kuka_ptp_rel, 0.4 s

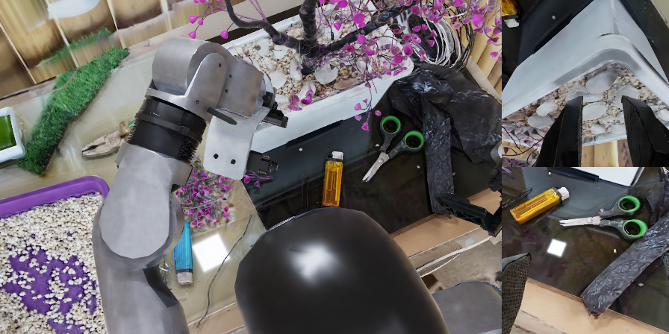R joints 25 -39 -71 -46 32 68 70, 165 -274 105, 75 34 -57, 39 -92 -3, 82. L joints -121 16 -69 55 55 -81 -29, 331 -66 144, 32 -31 -90, 66 75 -2, 24. Camera -8 82 761, 39 -16 -90, -39 -92 0

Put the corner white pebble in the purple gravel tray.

L: PTP_REL {A1 -1.42, A2 -2.41, A3 -2.00, A4 4.09, A5 4.64, A6 -0.92, A7 7.06}
